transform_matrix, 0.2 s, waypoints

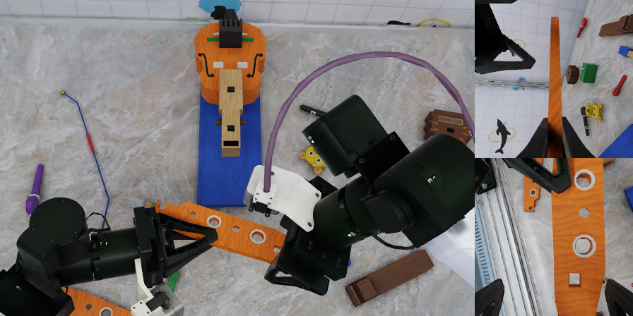R 192 -58 242, -4 50 -86, 93 -29 -21, 76. L 217 33 208, 24 -96 -15, -19 11 -98, 9. Camera 1 8 841, 47 -2 -88, 1 -100 2
right matrix: 0.356 0.933 -0.043 0.192 0.815 -0.288 0.502 -0.058 0.456 -0.214 -0.864 0.242; gripper: 0.076
left matrix: -0.953 -0.186 0.238 0.217 -0.260 0.106 -0.960 0.033 0.153 -0.977 -0.149 0.208; gripper: 0.009

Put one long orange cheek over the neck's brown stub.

right matrix: 0.343 0.939 0.029 0.204 0.777 -0.301 0.553 -0.046 0.528 -0.167 -0.833 0.250; gripper: 0.077
left matrix: -0.966 -0.154 0.207 0.209 -0.223 0.094 -0.970 0.037 0.130 -0.984 -0.125 0.219; gripper: 0.000
